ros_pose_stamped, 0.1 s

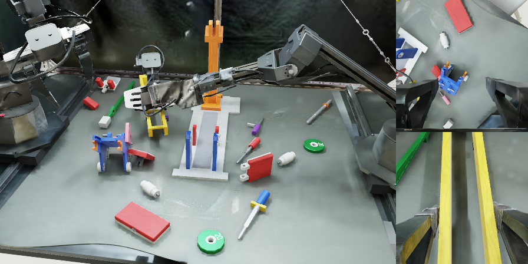R 178 164 51, 81 28 -52, 32 -95 -1, 48. L -147 227 245, -2 -27 -96, -57 80 -21, 62. Camera -745 -87 587, 82 11 -56, 13 -99 0
right_pose: {position: {x: 0.1785, y: 0.1643, z: 0.0507}, orientation: {x: -0.859, y: -0.141, z: -0.484, w: 0.084}}
right_gripper: {position: 0.0478}
left_pose: {position: {x: -0.1473, y: 0.2274, z: 0.2446}, orientation: {x: 0.293, y: -0.946, z: 0.126, w: 0.051}}
left_gripper: {position: 0.0616}

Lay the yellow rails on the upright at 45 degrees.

right_pose: {position: {x: 0.1613, y: 0.1591, z: 0.1271}, orientation: {x: -0.876, y: -0.112, z: -0.455, w: 0.115}}
right_gripper: {position: 0.0034}
left_pose: {position: {x: -0.1435, y: 0.1827, z: 0.2458}, orientation: {x: 0.098, y: -0.973, z: 0.203, w: -0.047}}
left_gripper: {position: 0.0631}
